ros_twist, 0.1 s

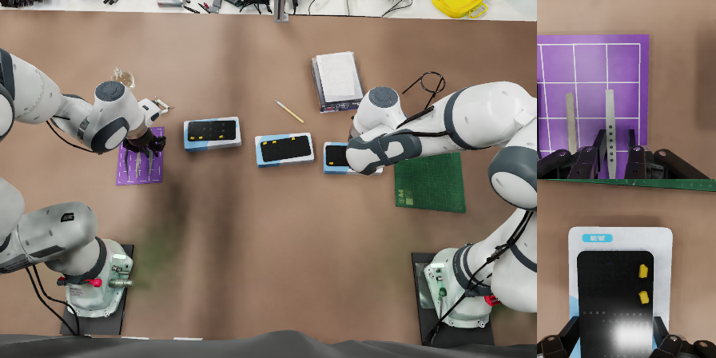R 365 -237 32, 1 0 -100, -100 -1 -1, 77. L 363 430 18, -1 0 -100, 10 -100 0, 26. Camera -150 25 1118, 36 1 -93, 3 -100 0

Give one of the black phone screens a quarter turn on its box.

right_twist: {linear: {x: -0.002, y: 0.009, z: 0.009}, angular: {x: -0.03, y: 0.03, z: 0.01}}
right_gripper: {position: 0.066}
left_twist: {linear: {x: 0.000, y: 0.000, z: 0.000}, angular: {x: 0.00, y: 0.00, z: 0.00}}
left_gripper: {position: 0.025}
